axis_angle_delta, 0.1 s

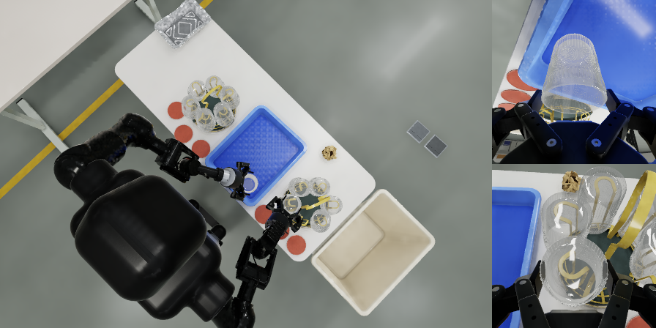R 347 -265 163, 72 5 -70, 7 -100 1, 69. L 291 -96 86, 31 -43 -85, 82 58 0, 87. Camera 211 -150 1388, 9 9 -99, 72 -70 0

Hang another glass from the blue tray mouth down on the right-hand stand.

right position: 0.1 0.1 -0.2; rotation: 0.63 -0.76 0.14 0.4; gripper: 5.5
left position: 0.1 -0.1 -0.2; rotation: -0.37 0.89 -0.26 0.1; gripper: 8.7
